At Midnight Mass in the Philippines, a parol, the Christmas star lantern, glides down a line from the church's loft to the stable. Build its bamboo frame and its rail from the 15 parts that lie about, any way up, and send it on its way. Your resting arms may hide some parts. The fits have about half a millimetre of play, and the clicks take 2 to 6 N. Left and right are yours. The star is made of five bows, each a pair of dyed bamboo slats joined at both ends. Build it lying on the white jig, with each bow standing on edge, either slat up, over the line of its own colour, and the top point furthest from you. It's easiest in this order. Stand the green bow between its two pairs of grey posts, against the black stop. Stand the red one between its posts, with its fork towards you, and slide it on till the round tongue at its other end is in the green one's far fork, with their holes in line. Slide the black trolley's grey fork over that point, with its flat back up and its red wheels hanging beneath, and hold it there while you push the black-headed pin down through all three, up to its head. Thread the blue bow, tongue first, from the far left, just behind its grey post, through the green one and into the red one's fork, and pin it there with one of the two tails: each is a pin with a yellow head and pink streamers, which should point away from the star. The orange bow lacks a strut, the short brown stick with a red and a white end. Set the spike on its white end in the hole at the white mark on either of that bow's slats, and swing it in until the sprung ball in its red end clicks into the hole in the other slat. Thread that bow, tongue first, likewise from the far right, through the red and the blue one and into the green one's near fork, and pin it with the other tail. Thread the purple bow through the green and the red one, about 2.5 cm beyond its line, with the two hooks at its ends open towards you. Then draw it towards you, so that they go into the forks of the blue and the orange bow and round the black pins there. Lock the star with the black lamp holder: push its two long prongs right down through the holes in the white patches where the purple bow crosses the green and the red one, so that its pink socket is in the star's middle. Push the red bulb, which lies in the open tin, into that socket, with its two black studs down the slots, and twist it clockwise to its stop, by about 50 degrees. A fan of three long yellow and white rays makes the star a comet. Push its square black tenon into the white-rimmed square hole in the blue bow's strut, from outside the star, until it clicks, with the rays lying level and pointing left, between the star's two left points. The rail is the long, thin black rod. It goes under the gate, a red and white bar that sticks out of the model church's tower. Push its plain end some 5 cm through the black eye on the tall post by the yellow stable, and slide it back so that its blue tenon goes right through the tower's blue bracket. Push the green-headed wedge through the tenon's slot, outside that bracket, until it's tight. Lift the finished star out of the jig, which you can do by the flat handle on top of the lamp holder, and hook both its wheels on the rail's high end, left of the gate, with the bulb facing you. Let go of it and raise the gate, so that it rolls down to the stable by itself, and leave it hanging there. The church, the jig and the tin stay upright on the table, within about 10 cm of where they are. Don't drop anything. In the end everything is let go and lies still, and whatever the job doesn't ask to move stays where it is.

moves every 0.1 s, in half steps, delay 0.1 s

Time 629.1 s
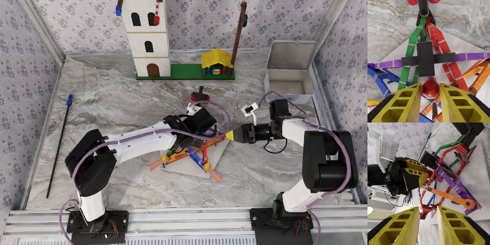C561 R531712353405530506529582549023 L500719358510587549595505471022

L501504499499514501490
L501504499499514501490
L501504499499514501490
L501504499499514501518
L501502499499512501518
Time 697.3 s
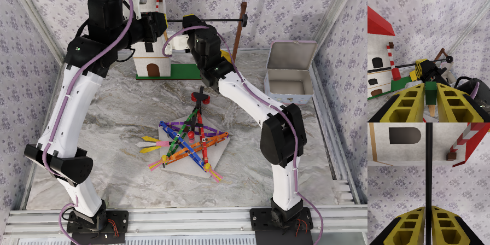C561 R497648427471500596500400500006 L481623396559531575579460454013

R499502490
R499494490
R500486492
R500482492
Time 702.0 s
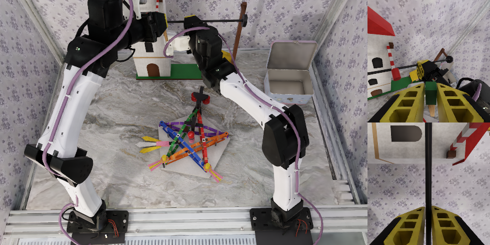C561 R498648426472500596499400500006 L481623396559531575579460454013

R513500499
R514502498
R518502499
R521502499
R524502500
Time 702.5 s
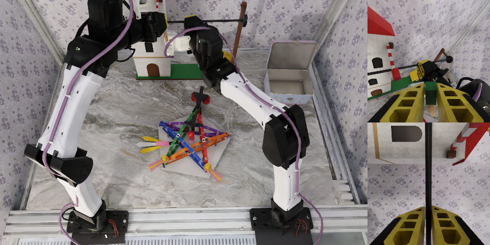C561 R498648426471500596499400500006 L481623396559531575579460454013

R527502500
R527500503
R524500502
R521500502
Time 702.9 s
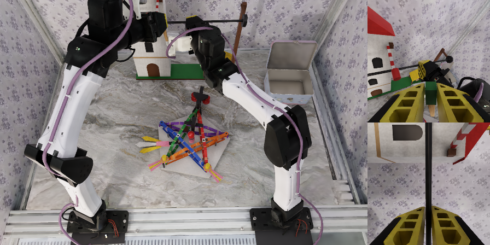C561 R500648426471501596500400501006 L481623396559531575579460454013

R514502501
R513502499
R513502499
R511502500
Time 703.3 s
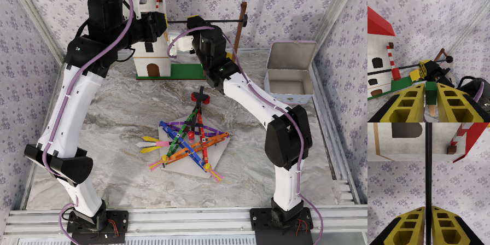C561 R500648425470501595500400501006 L481623396559531575579460454013

R510500502
R510500505
R510500505
R510500505
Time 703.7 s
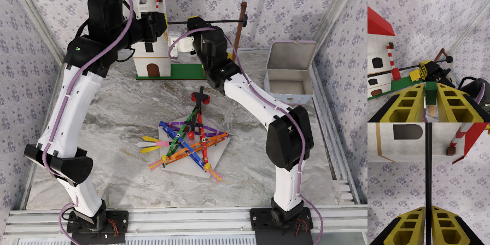C561 R500648425469500595500400500006 L481623396559531575579460454013

R510500505
R507500505
R507500505
R507500505
R506502503
R506500503
R506500503
R504500502
R504500502
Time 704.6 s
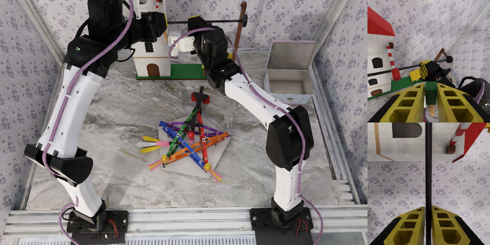C561 R501648425470500595500400500006 L481623396559531575579460454013

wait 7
R507500502 L478516512497488503490
R514500503 L457530524494474508490
R524500505501502501495 L436544531492464512490
R531498507501504501495 L422554534489456515490
R541498506 L410556529488452516490
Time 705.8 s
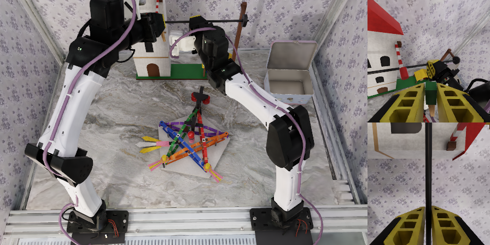C561 R502648426471499596500400499006 L476628400549536580586463464013

R551498505 L403546521491450517490
R559498505498504504495 L407548520494452517490
R570496509498506504495 L411552522496454520490
R572496513500510506495 L430540515498464515490
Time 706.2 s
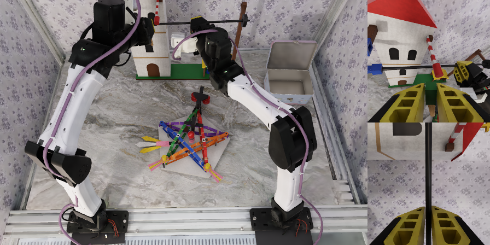C561 R502648424467498594500400498006 L465638405528544586594470485013

R577496516497512506495 L448534520501472516490
R580496519497514506495 L461526522505480514490
R580496519497516506495 L469532526505484514490
R580498519497516506495 L473538524502488514490
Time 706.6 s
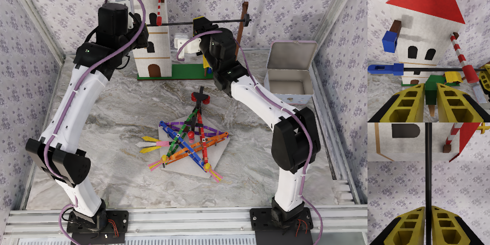C561 R504648424464497593501400498006 L461643409516545588597475495013

R578496520497518506495 L478534523502490514490
R578498520497518506495 L481530520501492513490
R576498520497520506495 L485528516500494511490
R576492520497520511495 L487528512498494510490
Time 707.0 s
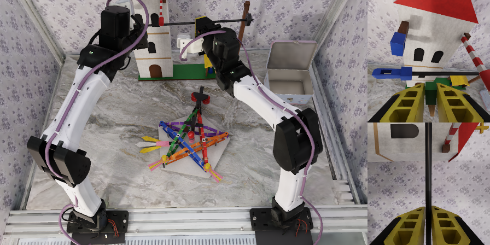C561 R505647423463497593502400498006 L459644411513543589597478497013

R577488522496520517495 L487530509495496510490
R577486522495520518495 L488532508495496510490
R571488521495520515495 L488532508495496510490
R542494513495514513495 L488532508494496508490
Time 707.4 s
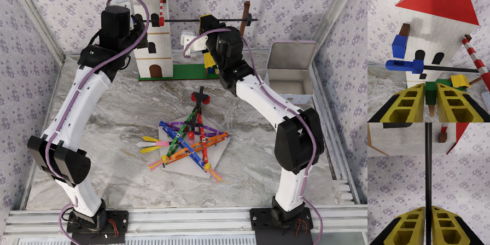C561 R517646428475496597506400497006 L459645411512542590598479497013

R481492491497496508495 L491526505495498507490
R460492483498488507495 L493514504
R460492483498488507495 L497508500
R460492483498488507495
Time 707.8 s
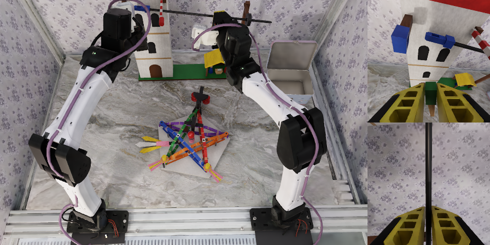C561 R521646429479496598507400497006 L458649412510545589598482499013

R458492484498488507495
R458492484498488507495
R458492484497488506495 L501496499
R461492484497488506495
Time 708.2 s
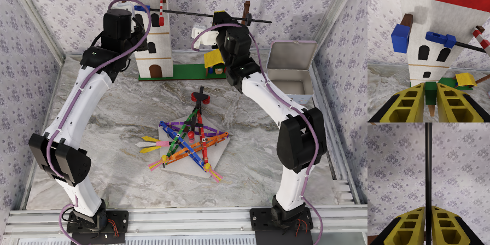C561 R521646429480496598508400497006 L458649412509545589598482499013

R462494486498486504495
R464496487499486501495
R471498489499488499495
R489502497499492499495
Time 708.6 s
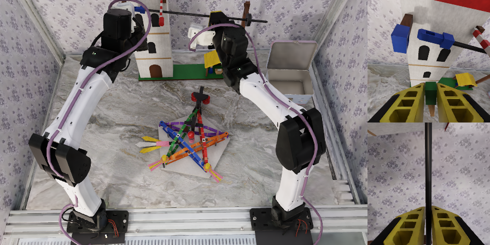C561 R515645427476495597511401498006 L458649412509545589598482499013

R504504502
R508504503
R506504503
R506502503
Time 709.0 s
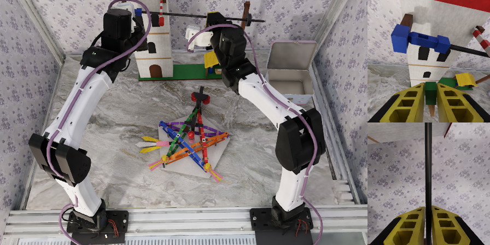C561 R515645427475496597510401498006 L458649412509545589598482499013

hold
hold
hold
hold
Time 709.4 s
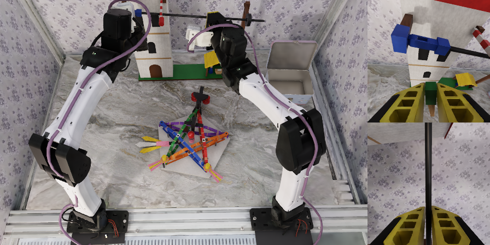C561 R515645426474496596510401499006 L458649412509545589598482499013

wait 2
R500502503
R497502503
R494500503
R491500502
R490500501
R487498501
R489498502
R488498505
R490498504
R490498504
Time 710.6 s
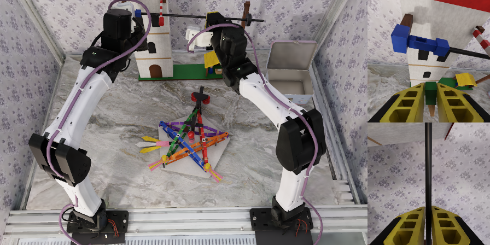C561 R514645426473497596510400500006 L458649412509545589598482499013

R490498504
R490498504
R490498504
R491498505
R494498505
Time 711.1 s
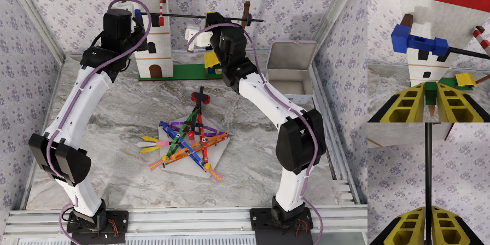C561 R514645426473497596510401500006 L458649412509545589598482499013

R497500506
R501500504
R504500504
R503500503
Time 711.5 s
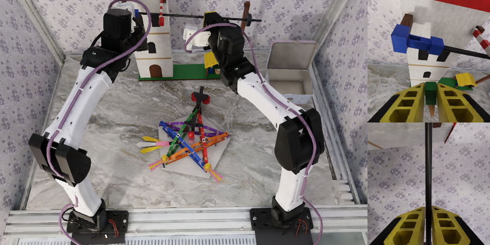C561 R513645426473497596510401500006 L458649412509545589598482499013

R503500503
R504500504
R503500503
R503500503
R503500503
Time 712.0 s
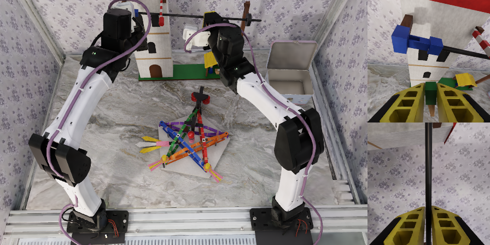C561 R512645426473496596510401499006 L458648412509544589598482499013

R504500502
R504500502
R499500501
R493500501
R490498501
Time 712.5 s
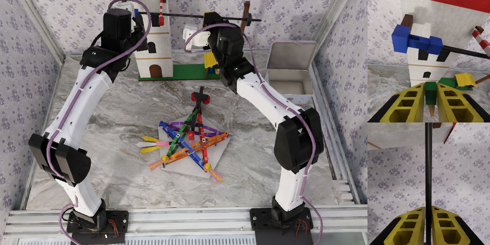C561 R512645427473496596510401498006 L458648412509544589598482499013

R487498501
R484498501
R484498501
R486500499
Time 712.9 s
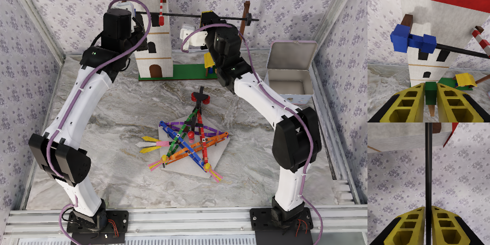C561 R510644427473495596510401497006 L458648412509544589598482499013

R487500501
R489500500
R492500500
R492500500
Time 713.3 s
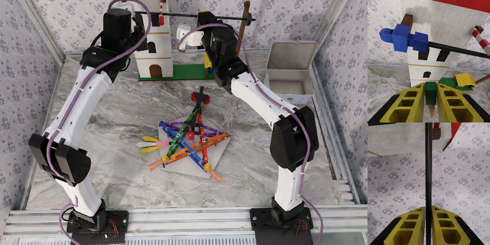C561 R507644427473494596510401497006 L458648412509544589598482499013

R494500500
hold
hold
hold
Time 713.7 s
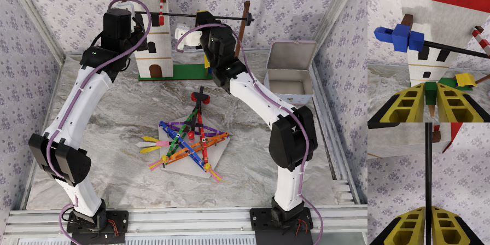C561 R507644427473494596510401497006 L458648412509544589598482499013

hold
hold
hold
hold
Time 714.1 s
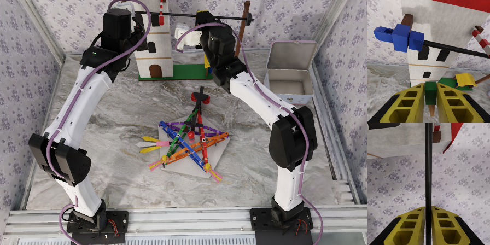C561 R506644427473495596510401498006 L458648412509544589598482499013

hold
hold
L485474498506500503490
R500502500 L470446497512500508490
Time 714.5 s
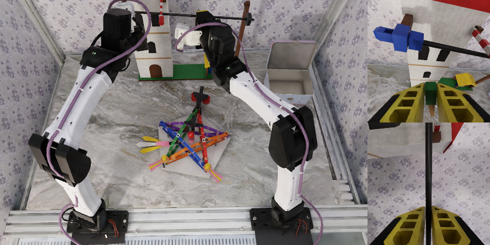C561 R506644427473495596510400498006 L458648412509544589598482499013

L456424497519498509490
L463438496515500511490
R500502500 L462436489516500512490
L461428487519500515490
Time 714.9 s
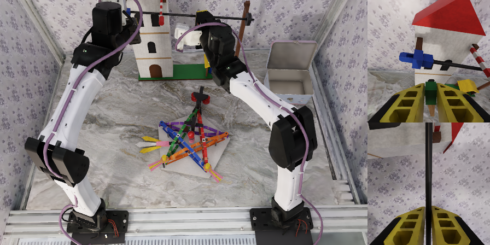C561 R506644427474496596510400498006 L452639413507537593599484499013

R499500499 L454418485521500516490
R499502499 L464430487518500513490
L464426481519500515490
R500500500 L464430479518500516490
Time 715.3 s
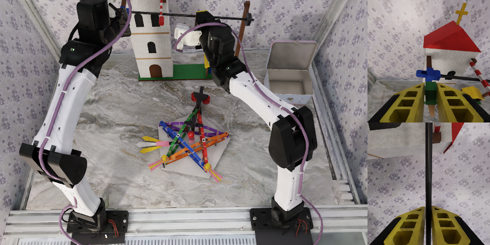C561 R506644427474496596510400498006 L446628411504529596599490499013

L456420478522500518490
L464434481518500513490
L467430482521500516490
L470422485523498519490
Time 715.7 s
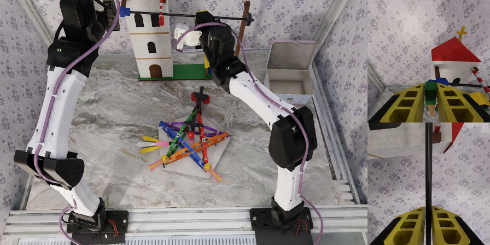C561 R506644427474496596510400498006 L440619409501521598600496500013

L469420487525498521490
L489438518526498519490
L513466550525498518490
L531488575523496517490
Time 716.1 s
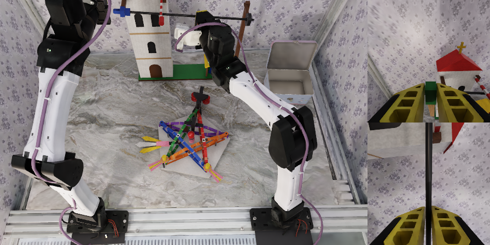C561 R506644427474496596510400498006 L437608408499510599600504500013

L525508572515496513490
L531524566509496510490
L527518554511496506490
L526512549514494506490
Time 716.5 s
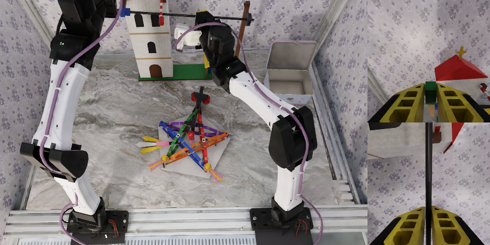C561 R506644427474496596510400498006 L441611417499506600600508501013

L526520549511496506490
L523530549508494506490
L519534545504496504490
L515540537501496504490
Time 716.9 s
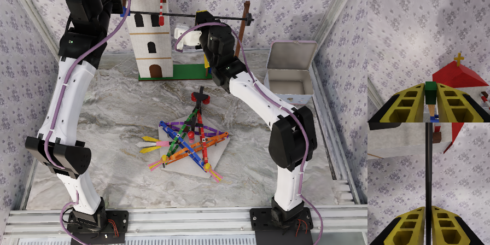C561 R506644427474496596510400498006 L444610420498500600600509502013

L513546532498496504490
L510550529498496504490
L509548524498496504490
L509540519
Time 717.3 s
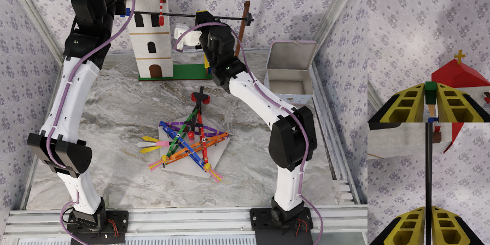C561 R506644427474496596510400498006 L444615423498502600600509502013

L508524512
L507512507504498504490
L506504503506498503490
L506502503506498503490
